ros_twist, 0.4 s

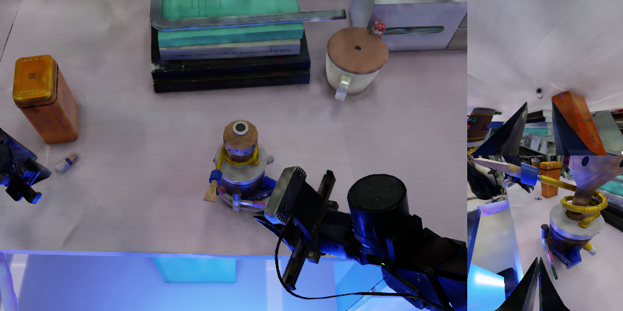R 240 -35 63, 37 81 -45, 91 -42 0, 3. L 334 310 47, 36 -32 -88, 68 74 1, 32. Camera 6 3 682, 48 1 -88, 0 -100 -1

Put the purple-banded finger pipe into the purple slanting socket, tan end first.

right_twist: {linear: {x: 0.000, y: 0.001, z: 0.000}, angular: {x: 0.00, y: 0.00, z: 0.00}}
right_gripper: {position: 0.002}
left_twist: {linear: {x: 0.001, y: -0.003, z: 0.002}, angular: {x: -0.02, y: 0.00, z: 0.00}}
left_gripper: {position: 0.031}
